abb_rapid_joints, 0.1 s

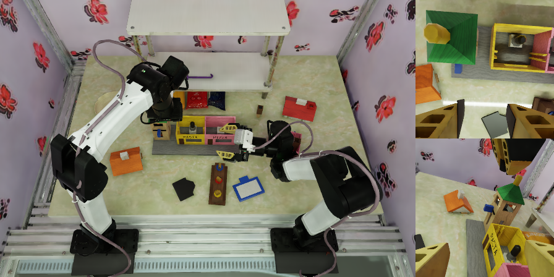R joints 21 90 24 56 -56 -29, 268 -54 163, 21 97 -9, 92 -17 36, 60. L joints -35 103 103 -76 -7 -35, 327 111 209, 26 0 -97, 4 -100 1, 37. Camera -166 -4 952, 49 -1 -87, -1 -100 0
T_ROB_R: MoveAbsJ [21.3,89.9,24.3,56.0,-56.0,-29.3], vmax, fine, tool0;
T_ROB_R: g_MoveTo 60.5;
T_ROB_L: MoveAbsJ [-34.9,103.1,102.8,-76.4,-7.3,-35.2], vmax, fine, tool0;
T_ROB_L: g_MoveTo 36.6;

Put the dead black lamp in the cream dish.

T_ROB_R: g_MoveTo 59.8;
T_ROB_L: MoveAbsJ [-37.8,113.4,113.6,-78.6,-7.8,-37.5], vmax, fine, tool0;
T_ROB_L: g_MoveTo 35.7;
